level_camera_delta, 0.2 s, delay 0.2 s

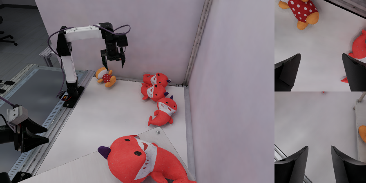R -342 534 324, 80 38 46, 50 0 -87, 50. L -140 608 863, 0 94 33, 98 -7 19, 90. Camera 807, 0 69 72, 100 0 0

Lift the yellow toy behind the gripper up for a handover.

R500500500500500500501 L439575563516465519501
